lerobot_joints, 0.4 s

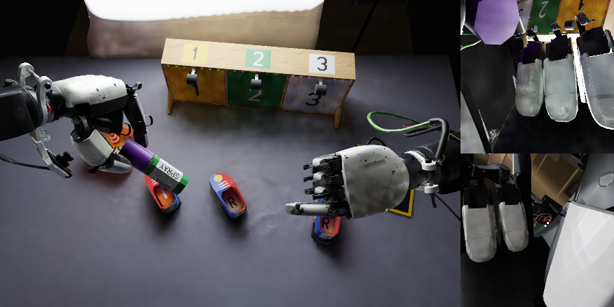R joints -30 -58 73 -73 84 -23, 329 -72 177, -46 43 -78, 21 -80 -57, 61, tips 38 114 70, 42 29 76, 22 73 5, 37 71 -9, 48 71 -25. L joints -4 -37 64 -29 40 69, 398 205 209, -42 -81 -40, 91 -35 -24, 30, tips 45 -99 70, 44 -42 73, 22 -72 11, 34 -72 -3, 47 -70 -18. Camera 173 51 726, 40 1 -92, 2 -100 0
{"right_j1.pos": -29.5, "right_j2.pos": -58.2, "right_j3.pos": 72.7, "right_j4.pos": -73.3, "right_j5.pos": 84.5, "right_j6.pos": -22.5, "right_grip.pos": 65, "right_thumb_x.pos": 38.0, "right_thumb_y.pos": 114.4, "right_thumb_z.pos": 69.8, "right_index_x.pos": 42.1, "right_index_y.pos": 29.4, "right_index_z.pos": 76.0, "right_middle_x.pos": 22.1, "right_middle_y.pos": 73.4, "right_middle_z.pos": 4.7, "right_ring_x.pos": 36.9, "right_ring_y.pos": 71.4, "right_ring_z.pos": -8.9, "right_little_x.pos": 48.3, "right_little_y.pos": 70.6, "right_little_z.pos": -25.5, "left_j1.pos": -4.0, "left_j2.pos": -36.7, "left_j3.pos": 64.1, "left_j4.pos": -29.0, "left_j5.pos": 40.4, "left_j6.pos": 69.2, "left_grip.pos": 33, "left_thumb_x.pos": 44.6, "left_thumb_y.pos": -98.8, "left_thumb_z.pos": 70.2, "left_index_x.pos": 44.1, "left_index_y.pos": -42.1, "left_index_z.pos": 73.1, "left_middle_x.pos": 21.9, "left_middle_y.pos": -72.2, "left_middle_z.pos": 10.8, "left_ring_x.pos": 34.3, "left_ring_y.pos": -71.6, "left_ring_z.pos": -3.3, "left_little_x.pos": 47.0, "left_little_y.pos": -70.1, "left_little_z.pos": -18.3}

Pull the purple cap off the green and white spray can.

{"right_j1.pos": -29.0, "right_j2.pos": -61.5, "right_j3.pos": 82.2, "right_j4.pos": -79.0, "right_j5.pos": 81.4, "right_j6.pos": -6.5, "right_grip.pos": 71, "right_thumb_x.pos": 38.1, "right_thumb_y.pos": 113.9, "right_thumb_z.pos": 69.8, "right_index_x.pos": 42.2, "right_index_y.pos": 29.9, "right_index_z.pos": 76.0, "right_middle_x.pos": 22.1, "right_middle_y.pos": 73.4, "right_middle_z.pos": 4.7, "right_ring_x.pos": 36.8, "right_ring_y.pos": 71.4, "right_ring_z.pos": -9.0, "right_little_x.pos": 48.3, "right_little_y.pos": 70.6, "right_little_z.pos": -25.4, "left_j1.pos": -3.9, "left_j2.pos": -27.6, "left_j3.pos": 54.8, "left_j4.pos": -17.0, "left_j5.pos": 27.5, "left_j6.pos": 70.7, "left_grip.pos": 11, "left_thumb_x.pos": 44.7, "left_thumb_y.pos": -99.1, "left_thumb_z.pos": 70.2, "left_index_x.pos": 44.1, "left_index_y.pos": -42.0, "left_index_z.pos": 73.1, "left_middle_x.pos": 21.9, "left_middle_y.pos": -72.2, "left_middle_z.pos": 10.8, "left_ring_x.pos": 34.3, "left_ring_y.pos": -71.6, "left_ring_z.pos": -3.3, "left_little_x.pos": 47.0, "left_little_y.pos": -70.1, "left_little_z.pos": -18.2}
